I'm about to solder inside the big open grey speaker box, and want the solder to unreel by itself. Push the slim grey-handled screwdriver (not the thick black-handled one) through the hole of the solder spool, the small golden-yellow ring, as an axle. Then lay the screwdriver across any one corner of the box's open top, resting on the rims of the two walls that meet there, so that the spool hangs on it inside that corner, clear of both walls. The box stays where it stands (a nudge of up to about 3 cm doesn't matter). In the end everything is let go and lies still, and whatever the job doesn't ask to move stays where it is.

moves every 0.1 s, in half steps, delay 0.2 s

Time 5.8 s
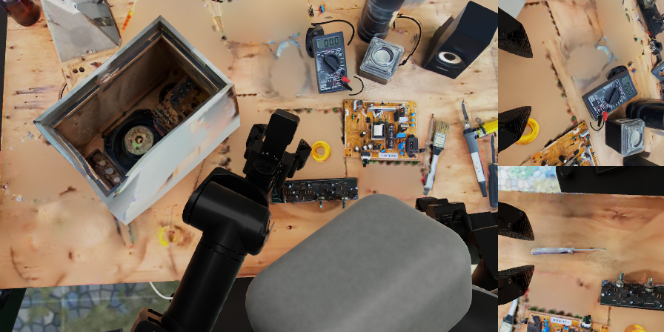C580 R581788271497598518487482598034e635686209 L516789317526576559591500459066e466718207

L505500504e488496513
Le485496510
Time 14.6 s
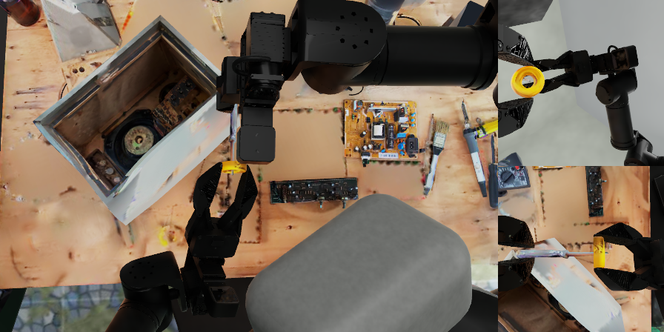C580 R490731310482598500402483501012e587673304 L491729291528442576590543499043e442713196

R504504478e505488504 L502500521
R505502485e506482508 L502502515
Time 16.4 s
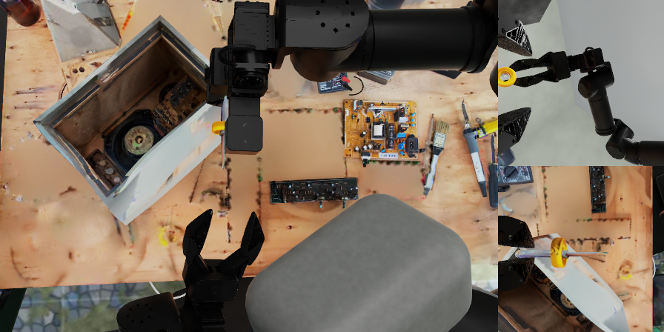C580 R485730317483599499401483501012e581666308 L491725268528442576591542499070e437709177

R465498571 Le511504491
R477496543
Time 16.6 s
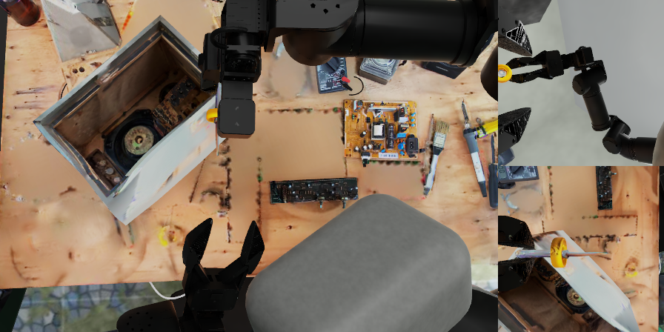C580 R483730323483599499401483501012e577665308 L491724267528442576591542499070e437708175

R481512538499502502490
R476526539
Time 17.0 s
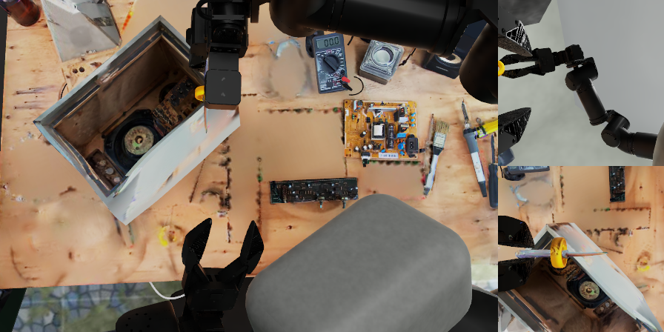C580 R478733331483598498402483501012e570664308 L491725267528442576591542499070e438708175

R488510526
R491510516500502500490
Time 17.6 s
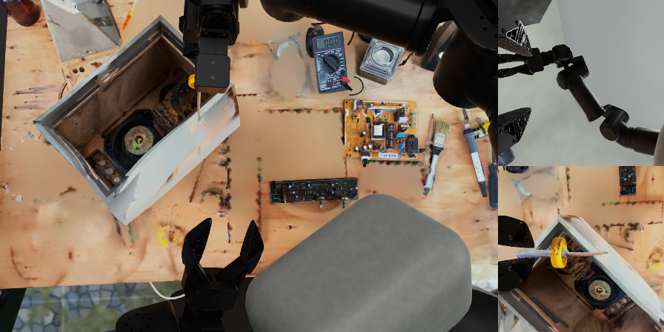C580 R476739337483599498401483502012e563664307 L491725267528442576591542499070e438709175

R494506505
R494508505
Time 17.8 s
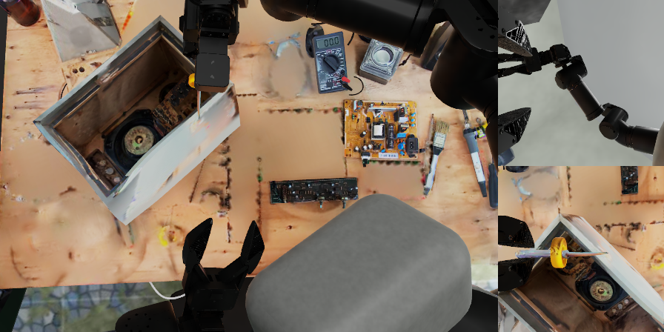C580 R476740337483599498401483502012e563664306 L491725267528442576591542499070e438709174

R497508503
R497508503
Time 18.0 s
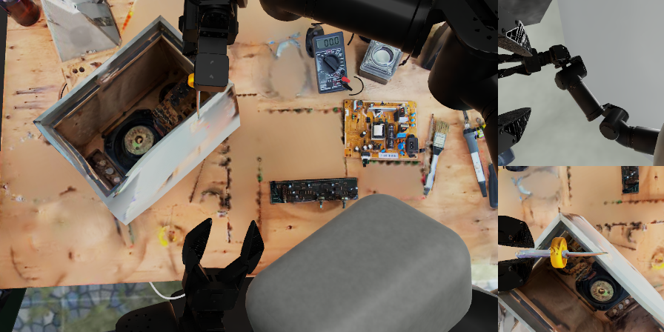C580 R475741338483599498401483502012e562665306 L491725267528442576591542499070e439709174

R494506505
R495504503
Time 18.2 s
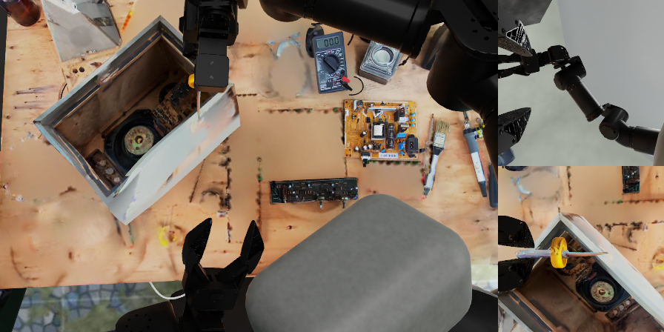C580 R475742338483599498401483502012e562665306 L491725267528442576591542499070e439709174

R495500503
R497498503
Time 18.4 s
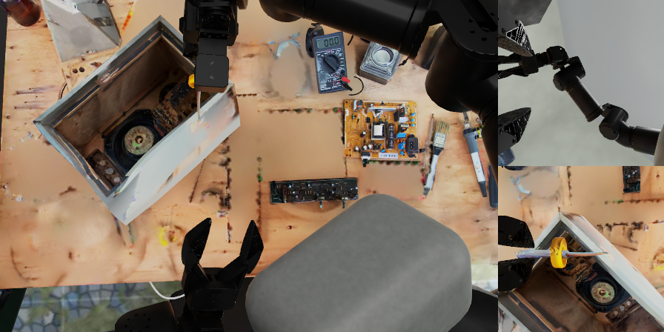C580 R475743338483599498401483502012e561665306 L491725267528442576591542499070e439709174

R497496503
R496496501
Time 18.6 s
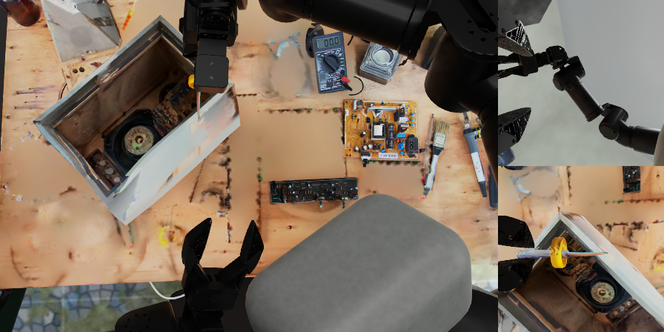C580 R475743338483599498401483502012e561665306 L491725267528442576591542499070e439709174

R497496503
R497496503
R499496504
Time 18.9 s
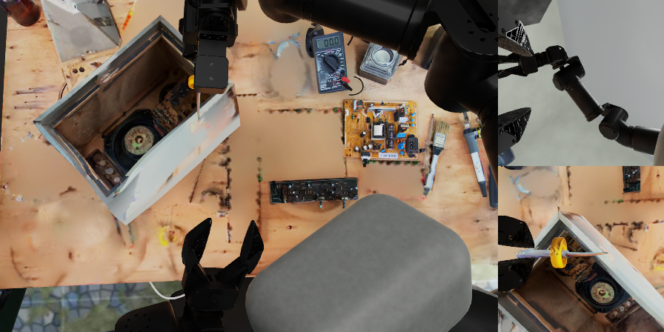C580 R475743338483599498401483502012e561665306 L491725267528442576591542499070e439709174

hold
hold
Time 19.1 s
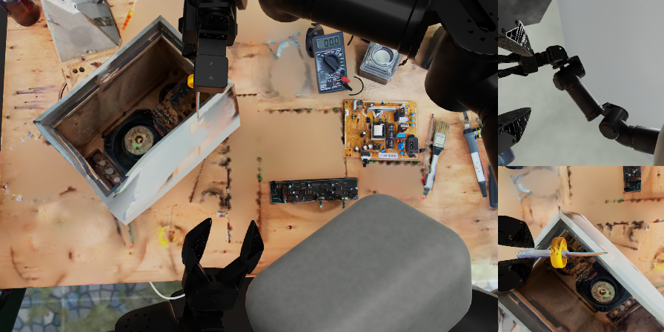C580 R475743338483598498402483502012e561665306 L491725267528442576591542499070e439709174

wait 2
R502504499498502499490
R506506495
R507506496
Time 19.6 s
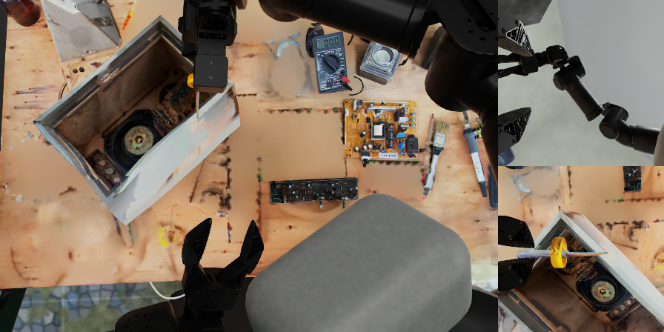C580 R475742338483598498402483503012e561665306 L491725267528442576591542499070e439709174

R506510495
R504514499
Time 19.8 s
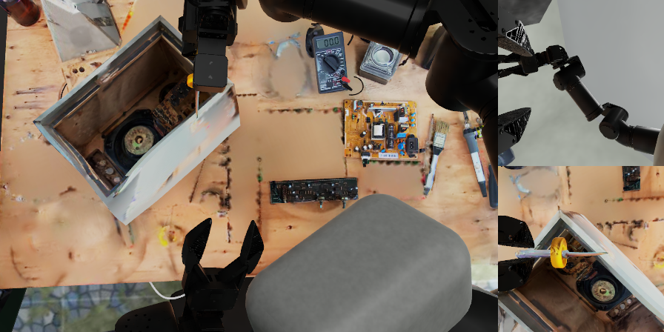C580 R475743338482598498402483503012e562665306 L491725267528442576591542499070e439709174

R502514499
R501514496
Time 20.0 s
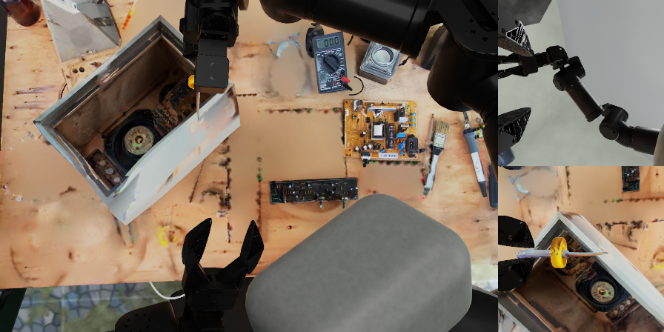C580 R475743338483598498402483503012e562665306 L491725267528442576591542499070e439709174

R499512496
R501514498
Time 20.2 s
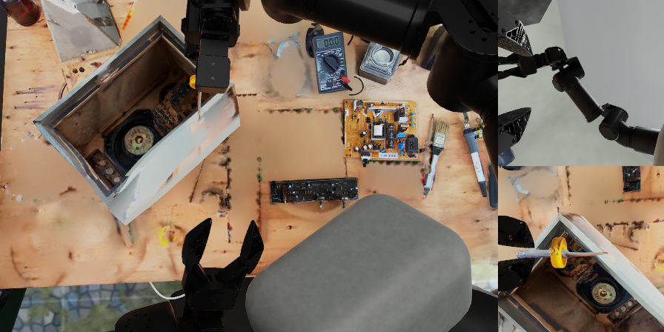C580 R476744338483598498402483503012e562665306 L491725267528442576591542499070e439709174

R501512498
R500500500
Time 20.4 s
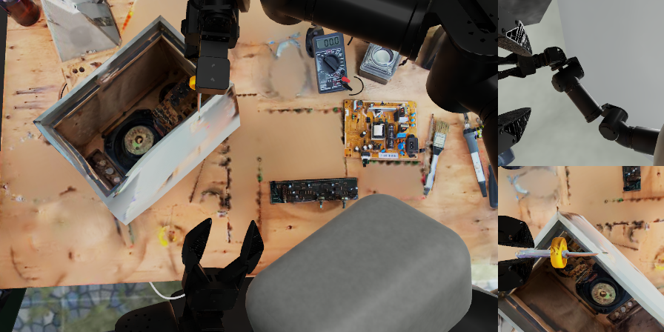C580 R475745338483598498402483503012e562666306 L491725267528442576591542499070e439709174

R500500500
hold
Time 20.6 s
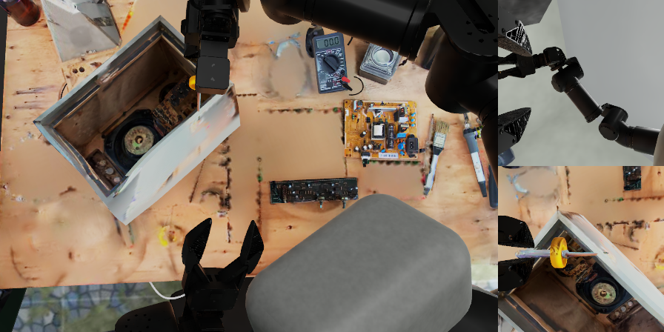C580 R475745338482598498402482503012e561666306 L491725267528442576591542499070e439709174

hold
R501500498500500500518
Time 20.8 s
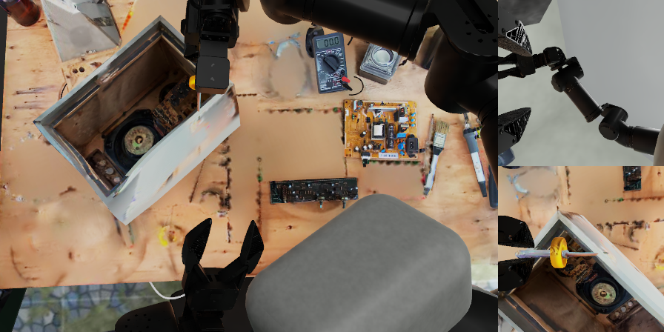C580 R475745338483598497402483503012e561666306 L491725267528442576591542499070e439709174

R501500498500500500518
R502486499500500500516
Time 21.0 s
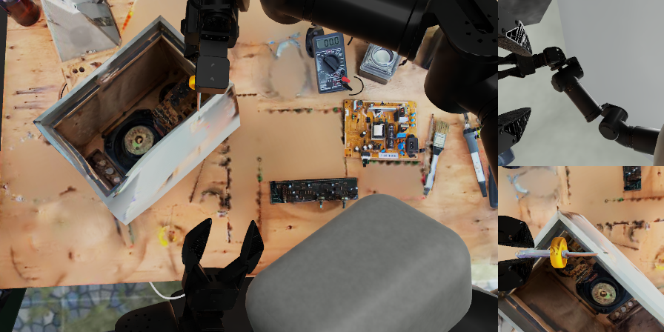C580 R475745338483598497402483503013e561666306 L491725267528442576591542499070e439709174

R506470502500500500507
R505436504499500502517
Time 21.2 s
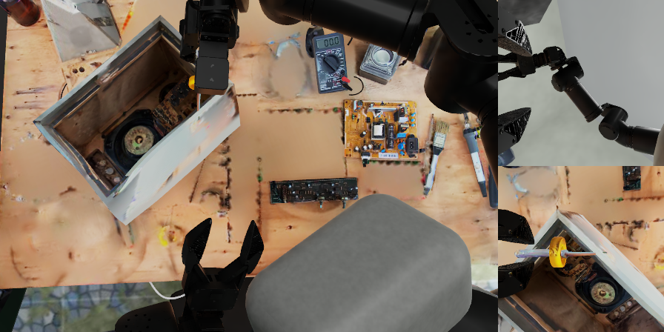C580 R475745338483598497402483503025e561665306 L491725267528442576591542499070e439709174

R505410504501500502516
R505402506501500502512
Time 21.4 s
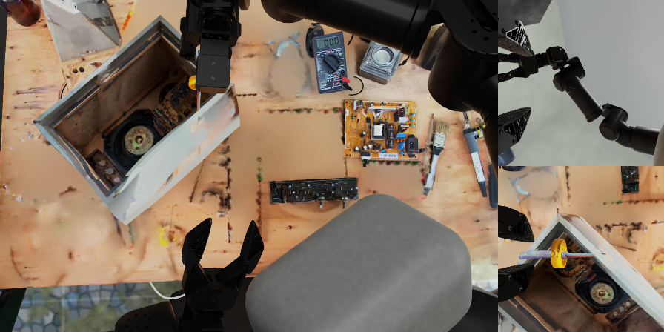C580 R476741338483599497401483503030e563664306 L491725267528442576591542499070e439709174

R503406503501500502505
R501444504
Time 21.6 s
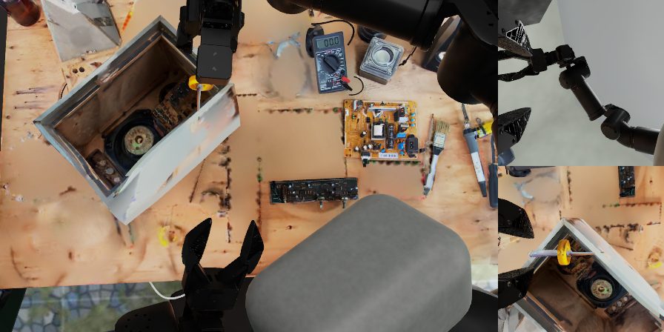C580 R477730338483598497402483503043e566660308 L491725267528442576591542499070e439709174

R499478504
hold
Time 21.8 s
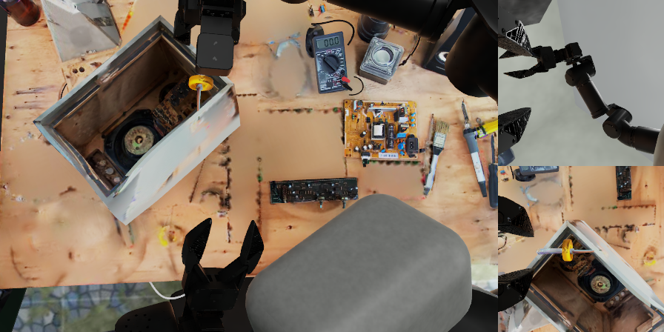C580 R477723338482598498402482503044e567658309 L491725267528442576591542499070e439709174

hold
hold
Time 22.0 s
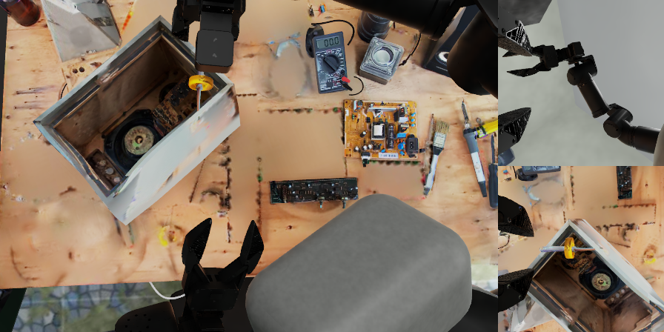C580 R477723338482598498402482503044e567658309 L491725267528442576591542499070e439709174

hold
hold
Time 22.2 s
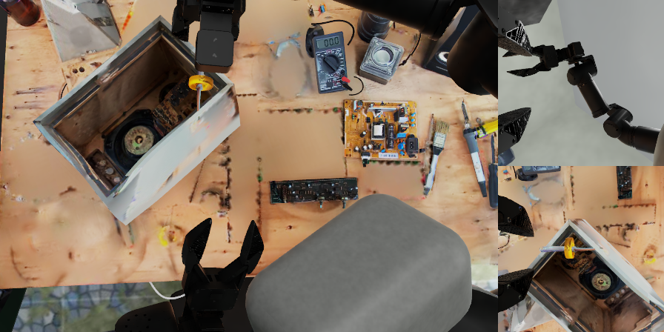C580 R477723338482598498402482503044e567658309 L491725267528442576591542499070e439709174

hold
hold
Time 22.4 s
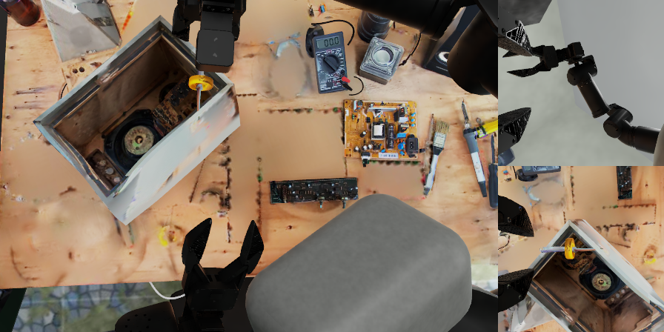C580 R477723338482598498402482503044e567658309 L491725267528442576591542499070e439709174

hold
hold
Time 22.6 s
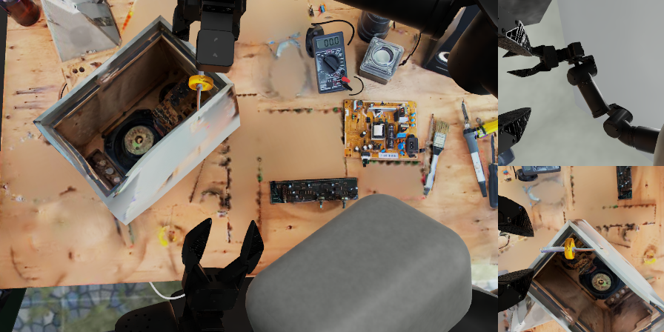C580 R477723338482598498402482503044e567658309 L491725267528442576591542499070e439709174

hold
hold
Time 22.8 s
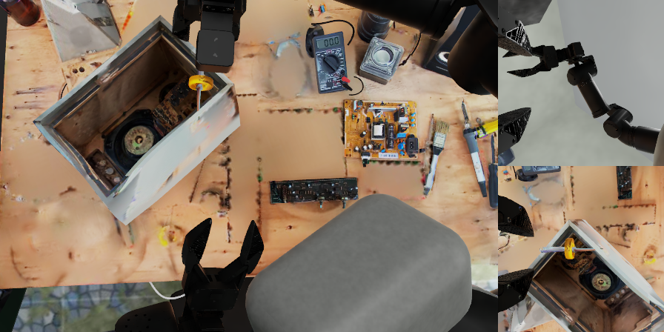C580 R477723338482598498402482503044e567658309 L491725267528442576591542499070e439709174

hold
hold
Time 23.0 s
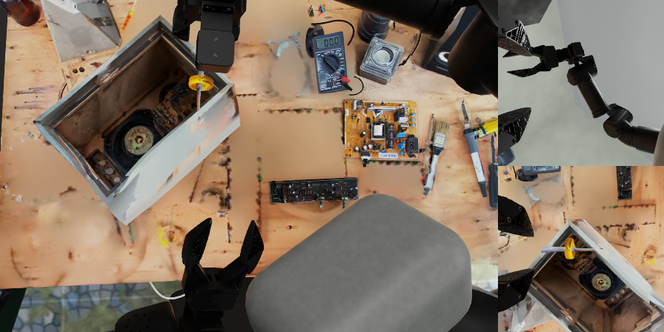C580 R477723338482598498402482503044e567658309 L491725267528442576591542499070e439709174

done
